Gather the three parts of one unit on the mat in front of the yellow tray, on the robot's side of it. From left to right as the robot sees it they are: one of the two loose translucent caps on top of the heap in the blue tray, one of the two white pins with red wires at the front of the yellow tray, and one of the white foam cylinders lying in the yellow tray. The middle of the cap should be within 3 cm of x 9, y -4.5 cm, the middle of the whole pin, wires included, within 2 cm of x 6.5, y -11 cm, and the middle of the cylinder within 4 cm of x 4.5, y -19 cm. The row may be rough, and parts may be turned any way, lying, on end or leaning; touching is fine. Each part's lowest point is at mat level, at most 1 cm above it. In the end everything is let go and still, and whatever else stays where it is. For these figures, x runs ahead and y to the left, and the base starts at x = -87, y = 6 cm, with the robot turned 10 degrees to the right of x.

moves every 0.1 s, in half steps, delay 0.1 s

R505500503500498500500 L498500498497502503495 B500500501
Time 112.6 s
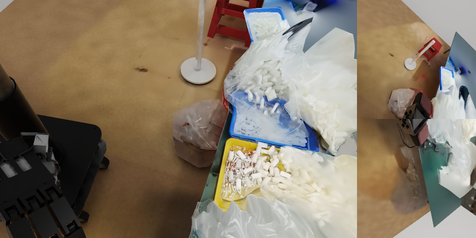C555 R433654298578563499496504400117e316610323 L479659544570565471465495406122e366611562 E500556

R510500508500496500500 L495500497493502504495
R520496518498490500500 L489502494481504508500
R530492526496486501500 L481504490474506514500
R539490537496480499500 L475504489463506518500
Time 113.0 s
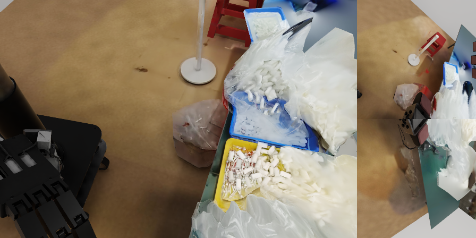C555 R436654300578563503501503400117e317610323 L478659541565565462463484409117e363611566 E500556

R547490547496476499500 L470502484451506521500
R554488560494470499500 L464502483440504525500
R561484573492466500500 L459504480431504529500
R561484585490460500500 L452502476421496531500
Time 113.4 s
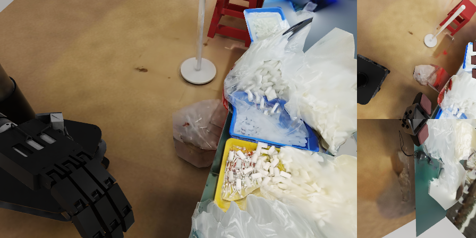C555 R446651312576563516522498402117e320609321 L470661536552554434465443426117e359609579 E500556

R562484597490456500500 L447504474413490535500
R552486601488456501500 L447506473410484538500
R547488606488456501500 L445506475408476540500
R538490609488456501500 L443508473411468542500
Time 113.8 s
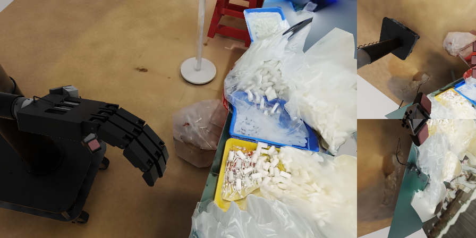C555 R458649334567566535552491415117e325607319 L459661529549514414492403479117e354604593 E500556

R531490608488454501500 L443510473413464543500
R521494608486454501500 L442510469416458545500
R512498606486456501500 L442512467418452548500
R502502606486456503500 L441512466423450551500
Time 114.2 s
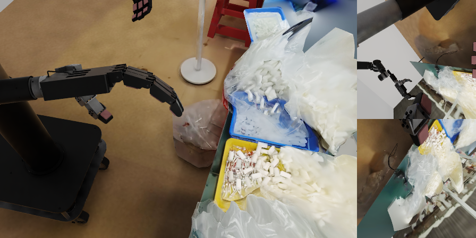C555 R464647355554570547575485436117e330605317 L448662523570484430517409538117e344604596 E500556

R496502603486456503500 L441510466426448555500
R486506599486456501500e511498514 L439510464429448558500
R480508596486456501500e507502521 L437510462431446560500
R468514591486456503500 L439510462434446563500
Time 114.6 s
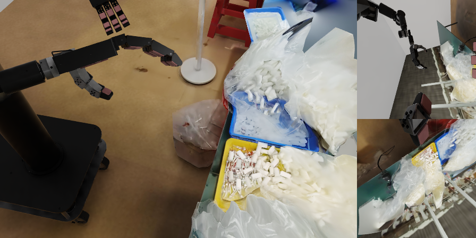C555 R462649380532577555594481471117e336603317 L435664515598495479517463591117e324607581 E500556

R463514586486456501500 L438510460434448565500
R455518579488458502500 L438506460436448567500
R450520574487458505500 L438506460439448568500
R446522565484456503500 L438506460439452568500
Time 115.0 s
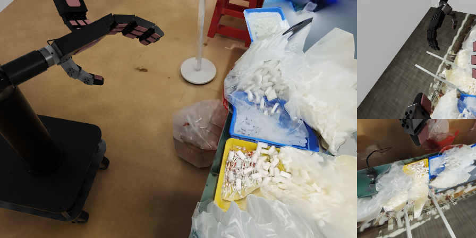C555 R453653399512583554598482506117e338602320 L422666508589544511482513597117e306605566 E500556

R443524557482456504500e513496514 L440504460437454569500
R436526546485458505500e508498517 L443504461438454566500
R433526541484460503500 L443504461438456566500
R438524527487464505500 L450502466443460559500
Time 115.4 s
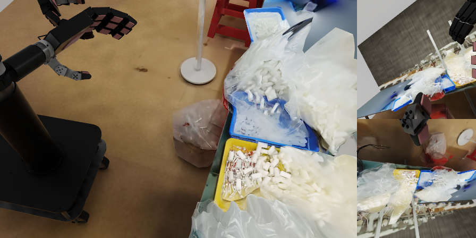C555 R439658411492590544591488540117e342600321 L410667500548587504436532570117e293599552 E500556

R443520520487466505500 L455500471447464550500
R449518511488470502500e502502518 L462502473454470542500
R457516507490474502500e493508524 L469504478460474535500
R464514505495482505500 L476502483469480527500
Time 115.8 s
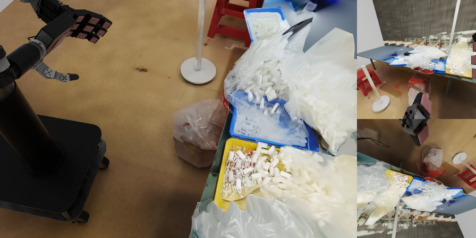C555 R427663414480593532578495562117e344599322 L400668494516596476411524539117e287593542 E500556

R474510501495486503500 L479502486476484521500e489492496
R484506499496490501500 L486500491484488514500e491496506
R490502500498494500500e491508516 L491500494491494508500
R494502501e489508517 L495500497
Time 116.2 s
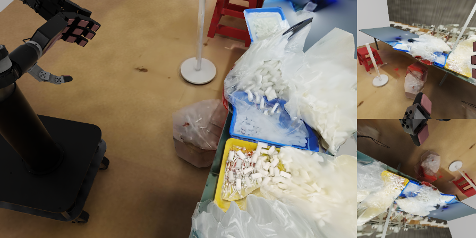C555 R422665414476593526572499569117e345599323 L397668491506592462405516525117e286591540 E500556

R498500502
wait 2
B505500501
B510499501
B515498502
B519498503
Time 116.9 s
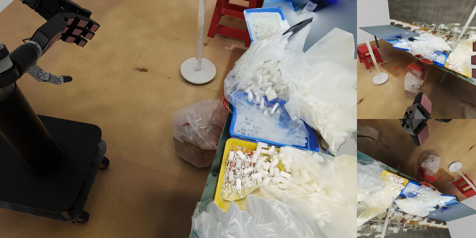C555 R422665415476593526572499569117e344600325 L396668491505592461404516524117e285591539 E500556

B521497503
B522497503
B522497503
B522497503
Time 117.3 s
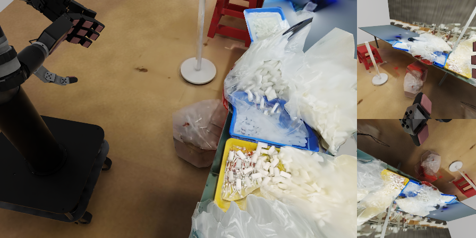C555 R426665414475593526572499570117e349600324 L401668490505592461404516524117e290591538 E500556

B522497503
B522496503
B522496504
B522496504
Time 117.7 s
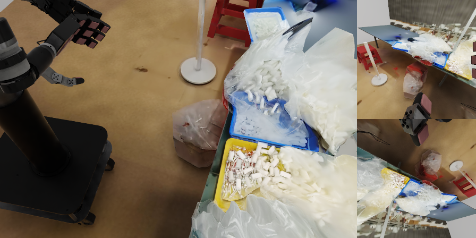C555 R431665413475593526571499570117e355600322 L406668488505592461404516524117e294591536 E500556

B522496504
B522496504
B522497504
B522497503
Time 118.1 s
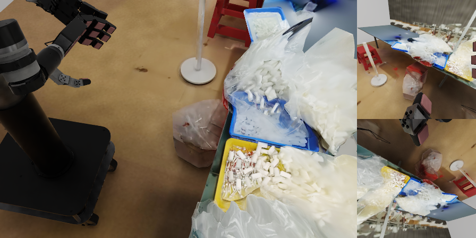C555 R436665412475593526571499570117e360600321 L410668487506592461404516523117e299591535 E500556

B522497503
B522496503
B522496504
B522496504
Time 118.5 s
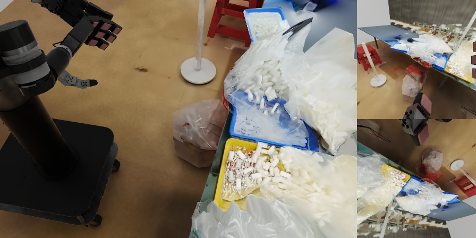C555 R441665411475593526571499571117e366600320 L415668486506592461404516523117e303591533 E500556

B522496504
B522496504
B522497503
B522497503
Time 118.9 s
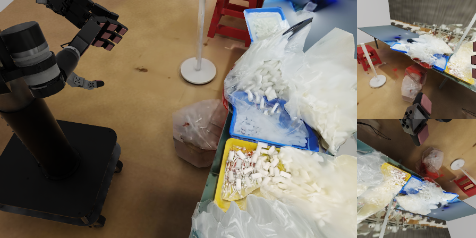C555 R446665410475593526570499571117e371600318 L419668485506592461404516522117e307591531 E500556

B522497503
B522496504
B522496504
B522496504
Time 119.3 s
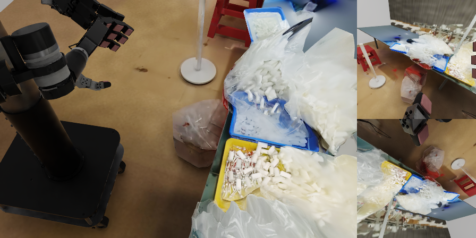C555 R451665409475593525570499572117e376600317 L424668484506592461404516522117e311591530 E500556

B522496504
B522496503
B522496503
B522497504
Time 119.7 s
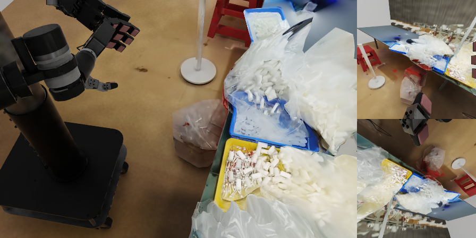C555 R456665408475593525569499572117e381600316 L428668483506592461404516521117e316591528 E500556

B522497504
B522497504
B522496504
B522496503
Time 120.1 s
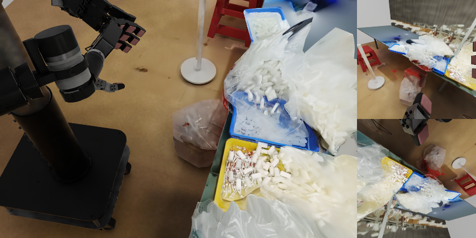C555 R462665407475593525569499572117e388600315 L433668482507592462403516520117e321591527 E500556

B522496503
B522496503
B522496504
B522496504
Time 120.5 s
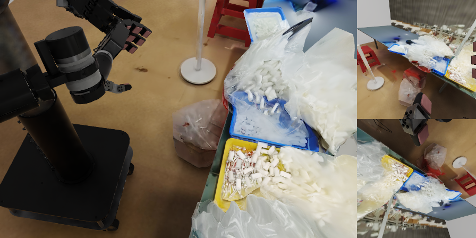C555 R467665406474593525569499573117e393600313 L438668481507592462403516520117e325591525 E500556

B522497504
B522497503
B522497503
B522496503
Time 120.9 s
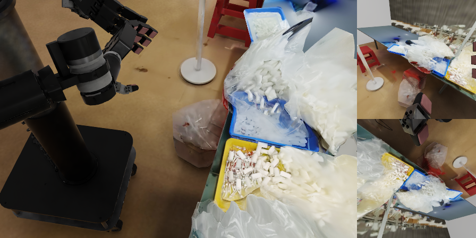C555 R472665406474593525568499573117e399600312 L443668480507592462403516519117e329591523 E500556

B522496504
B523496504
B523496504
B522496504
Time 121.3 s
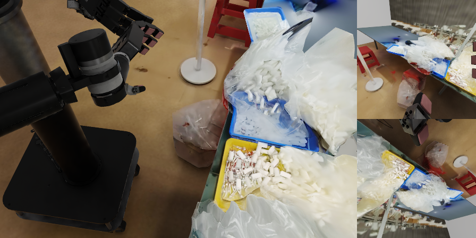C555 R477665405474593525568499573117e404600311 L447668480507592462403516519117e334591522 E500556

B522496504
B522496504
B522497503
B522497503
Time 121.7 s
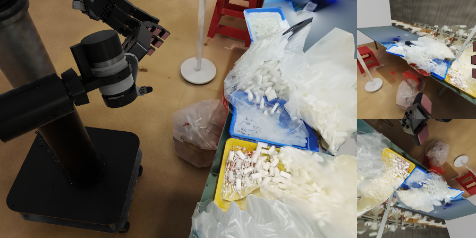C555 R482665404474593525567499574117e410600310 L452668479508592462403516518117e338591520 E500556

B522497504
B522496504
B522496504
B522496503
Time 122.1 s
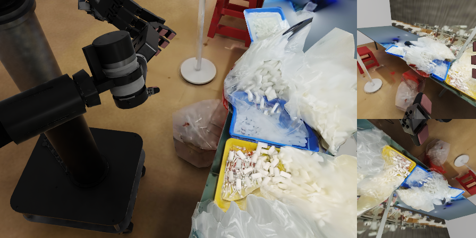C555 R487665404474593524567499574117e416600309 L457668478508592462403516518117e343591519 E500556

B522496503
B522496503
B522496504
B522496504
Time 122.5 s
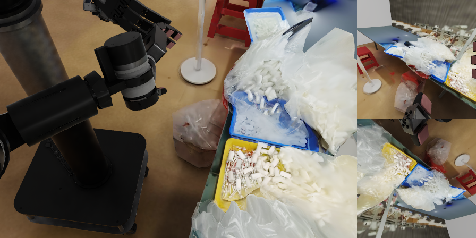C555 R492665403474593524567499575117e421600308 L461668477508592462403516517117e347591518 E500556

B522496504
B522497504
B522497503
B522497503
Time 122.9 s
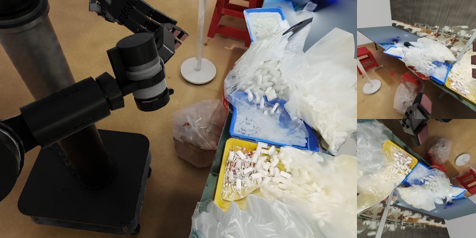C555 R497665402474593524566499575117e427600307 L466668476508592462403516517117e352591516 E500556

B522496503
B522496504
B522496504
B522496504
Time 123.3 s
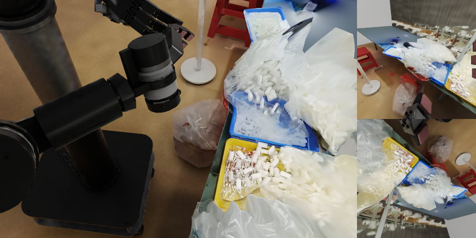C555 R502665402474593524566499575117e432600306 L470668475508592462403516516117e356591515 E500556

B522496504
B522496504
B522496503
B522497503
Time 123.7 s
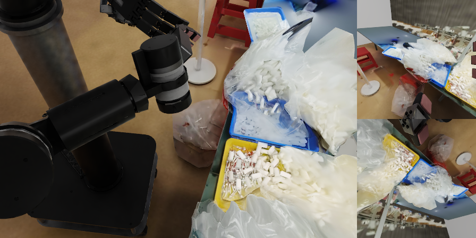C555 R507665401473593524565499576117e438600305 L476668475509592462402516516117e361591513 E500556

B522497503
B522497504
B522496504
B522496504
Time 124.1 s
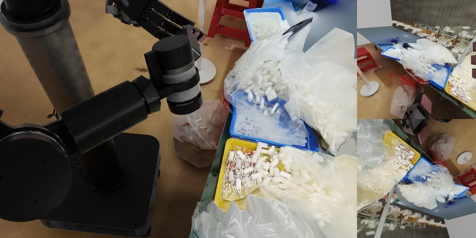C555 R512665401473593524565499576117e443600304 L480668474509592462402516515117e365591512 E500556

B522496504
B522496503
B522496503
B522496503
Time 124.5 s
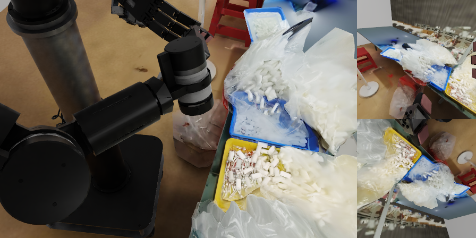C555 R517665400473593524565499576117e449600303 L485668473509592462402516515117e370591511 E500556

B522497504
B522497504
B522497504
B522497504
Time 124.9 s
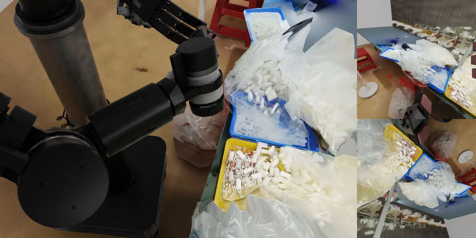C555 R523665400473593523564499577117e455600302 L490668473509592462402516514117e374591509 E500556

B522496504
B522496503
B522496503
B522496503
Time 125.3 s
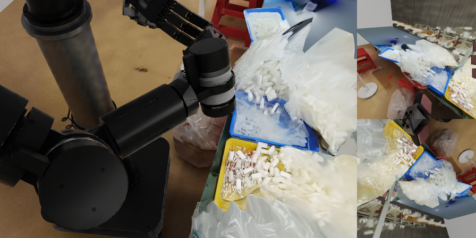C555 R527665399473593523564499577117e460600301 L494668472509592462402516514117e378591508 E500556

B522497504
B522497504
B522497504
B522497504
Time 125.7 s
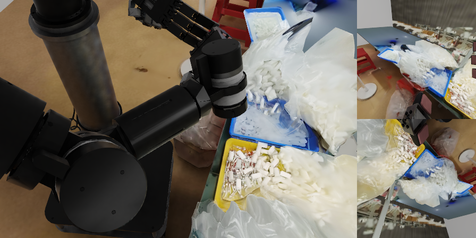C555 R533665399473593523563499577117e466600300 L499668471510592462402516513117e383591507 E500556

B522497504
B522496503
B522496503
B522497503
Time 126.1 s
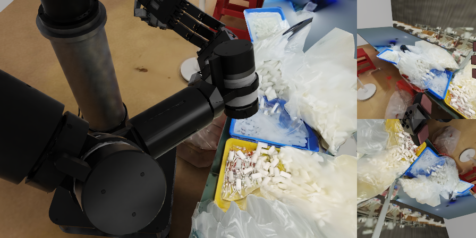C555 R538665398473593523563499578117e472600300 L504668471510592462402516513117e388591506 E500556

B522497504
B522497504
B522497504
B522497504
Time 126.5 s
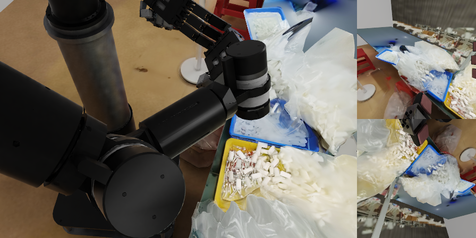C555 R543665398472593523563499578117e477600299 L508668470510592462402516512117e392591504 E500556

B522497503
B522497503
B522497504
B522497504
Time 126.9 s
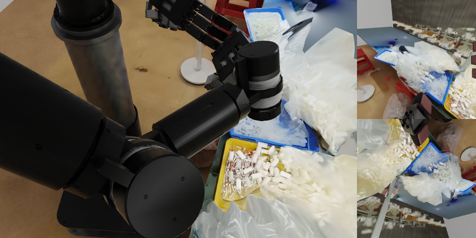C555 R547665397472593523562499578117e482600298 L513668469510592462402516512117e396591503 E500556

B522497504
B522497503
B522497503
B522497503
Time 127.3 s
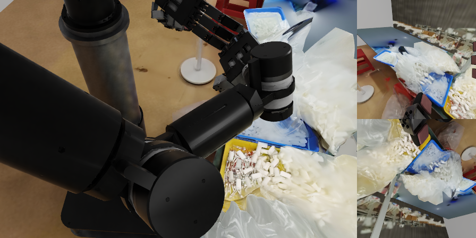C555 R553665397472593523562499579117e489600297 L518668469510592462402516511117e401591502 E500556

B522497504
B522497504
B522497504
B522497504
